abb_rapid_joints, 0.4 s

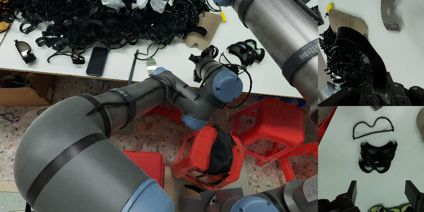R joints -83 -104 -85 -74 69 -112, 642 -464 286, 15 -35 -92, 89 45 -3, 70. L joints -136 -128 -90 -10 121 77, 560 -265 165, 77 -5 -64, -59 34 -73, 19. Camera 98 -20 776, 41 -10 -91, -10 -99 6
T_ROB_R: MoveAbsJ [-83.5,-104.0,-85.2,-74.3,68.6,-112.4], vmax, fine, tool0;
T_ROB_R: g_MoveTo 69.6;
T_ROB_L: MoveAbsJ [-135.8,-128.0,-89.5,-10.3,120.7,76.9], vmax, fine, tool0;
T_ROB_L: g_MoveTo 18.8;

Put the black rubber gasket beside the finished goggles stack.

T_ROB_R: g_MoveTo 70.0;
T_ROB_L: MoveAbsJ [-136.0,-126.1,-94.1,-3.1,119.5,96.4], vmax, fine, tool0;
T_ROB_L: g_MoveTo 0.0;
